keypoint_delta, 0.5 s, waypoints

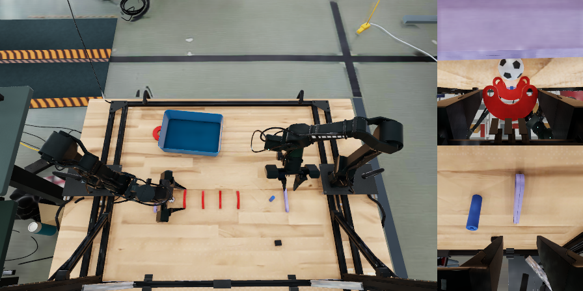R 268 955 246, 1 77 -64, 100 1 1, 32. L -130 1000 216, 85 53 0, 1 -2 100, 72. Camera 1036, 1 92 40, 100 -1 0

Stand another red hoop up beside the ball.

R500498501496500500505499499 L499513497502495460505492543
